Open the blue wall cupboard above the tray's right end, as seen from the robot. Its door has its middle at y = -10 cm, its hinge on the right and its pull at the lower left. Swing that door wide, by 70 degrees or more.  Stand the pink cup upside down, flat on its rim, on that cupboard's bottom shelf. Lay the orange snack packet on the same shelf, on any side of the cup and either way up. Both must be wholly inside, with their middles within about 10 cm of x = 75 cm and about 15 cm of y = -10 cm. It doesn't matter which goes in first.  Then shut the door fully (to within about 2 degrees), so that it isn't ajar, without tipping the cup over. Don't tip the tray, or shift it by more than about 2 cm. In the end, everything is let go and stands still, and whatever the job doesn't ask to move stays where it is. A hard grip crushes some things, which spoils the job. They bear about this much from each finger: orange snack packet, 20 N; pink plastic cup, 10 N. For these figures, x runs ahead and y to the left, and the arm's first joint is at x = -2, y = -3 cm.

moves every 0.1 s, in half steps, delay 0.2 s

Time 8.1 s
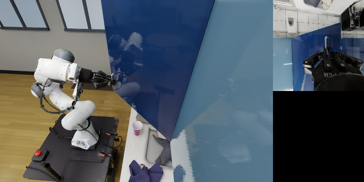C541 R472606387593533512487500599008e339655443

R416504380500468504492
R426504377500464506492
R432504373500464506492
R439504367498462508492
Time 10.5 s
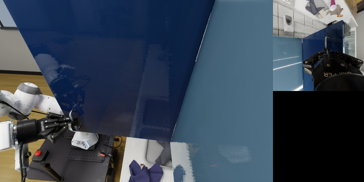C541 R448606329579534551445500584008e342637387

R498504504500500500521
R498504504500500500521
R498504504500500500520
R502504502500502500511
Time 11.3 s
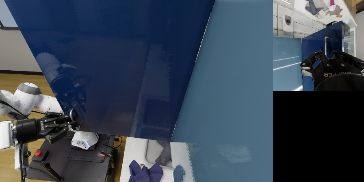C541 R447606329578535552445500583029e342637387

R502506500
R504504500
R504502500
hold
R483492487
R465486474
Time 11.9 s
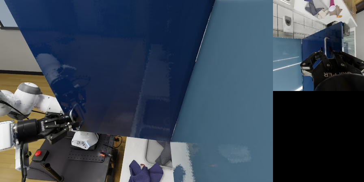C541 R447607329578535551445499584029e342637387

R428486463500500500536
R398490457500500500536
R370504506496500504533
R355516555492502508524
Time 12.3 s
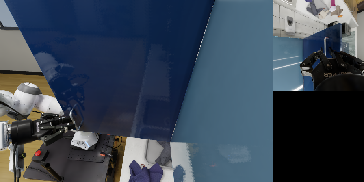C541 R441606326580535549447501585041e340639389

R365526605487502511515
R379532636483500513507
R430540660477488515500
R474548669471476517500
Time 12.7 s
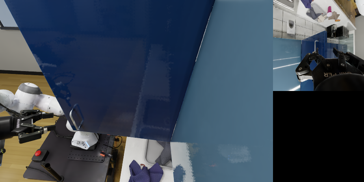C541 R421608336579540546448505585065e336644397

R527554675465460520500
R559556677461448520500
R575560677459442520500
R579560676459440520500
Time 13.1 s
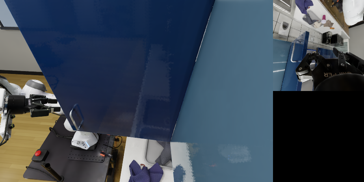C541 R420613362569555548437514576065e332648410

R577564672461440518500
R572564669465442516500
R574570663471444513500
R578570658477446511500
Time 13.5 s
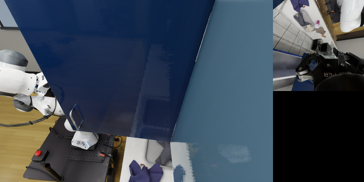C541 R434622389547573549416519552065e332648411

R586576654483450511500
R589582648487452513500
R597592641493454512500
R601598637497456514500
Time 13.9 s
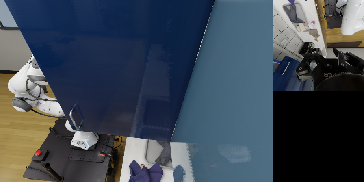C541 R446635412529583547405518527065e334645409

R603604633501458516500
R605606631503458516500
R605608631505460518500
R607608633505460518500
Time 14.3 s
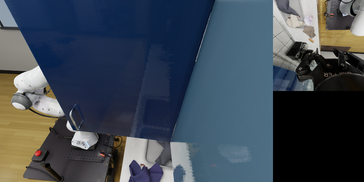C541 R460653431514588546401512508065e341636405

R607608635505460518500
R609608637507462518500
R611610639507464518500
R613610639509466518500
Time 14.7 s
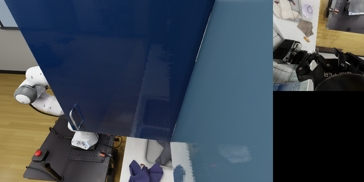C541 R475672449499589546401504490065e357622403

R615608639511466517500
R617608640513468515500
R619612642515470513500
R621618644517474513500
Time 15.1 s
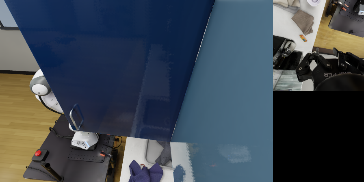C541 R488691465487588545403498475065e383610406

R619622644517476513500
R619626644519478511500
R621630644520480509500
R619632644522484509500
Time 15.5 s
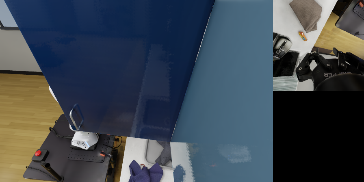C541 R502711482477586545407495464065e414609412

R619636644524486507500
R619640642526488507500
R619642642526488507500
R619644642526488505500
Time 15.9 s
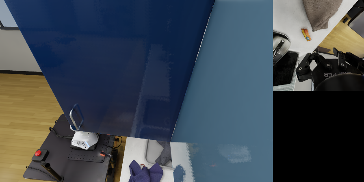C541 R516732499472582549410496456065e442619419

R606622625524490505500
R591600606520492503500
R566560573514496501500
R546528548510498500500
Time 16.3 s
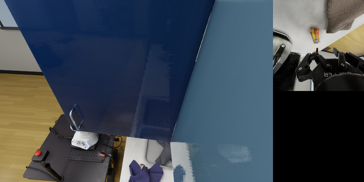C541 R528752514467577555413498451065e461635425

R530504531506498500500
R521492521
R513492517
R509496514
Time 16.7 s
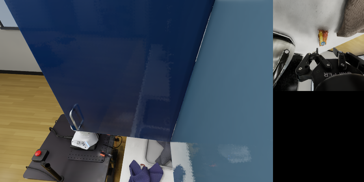C541 R533756518467575557413499451065e468644427

R502500510
R500504506
R500504500
hold
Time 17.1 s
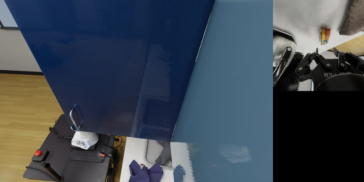C541 R533755521467574558413500451065e468645428

R502500496
hold
hold
hold
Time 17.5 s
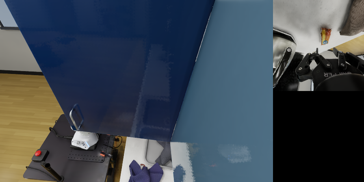C541 R534755520466574558413499450065e469646428

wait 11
R492512500500498500500
R488524503
R480548507500496500500
R477568511500494500500
R481578515500494498500
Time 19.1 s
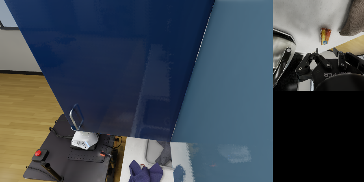C541 R533756520465574557414499450065e469646429

R487582517502494496500
R495576516504496496500
R501566516504496496500
R507552516504498496500
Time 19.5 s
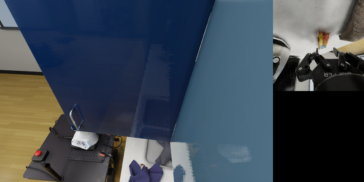C541 R528766521463575555415497447065e470649430

R509544514504500496500
R507540512
R509532514504500496500
R511522513504500494500
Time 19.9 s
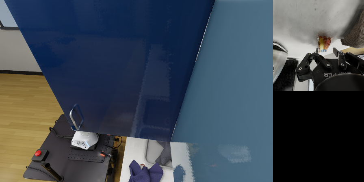C541 R528770522462575555416497446065e471652431

R513516513504500494500
R513514513504500494481
R513514513504500496481
R511512511504500496484
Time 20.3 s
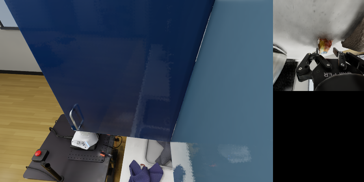C541 R528771522463575555416497446062e472653431

R506510510504500498493
R504508506
R504508502
R502508500
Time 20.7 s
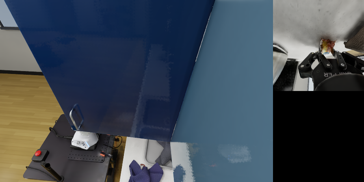C541 R529772523464575556416499446046e472654431

R502508500
R502508498
R502508498
R500508498
R500508498
R500508498
R500508498
R500506498
R500506498
R500506498
R500508498
R500508498
R500490498
R500474498
R500440498
R498408496
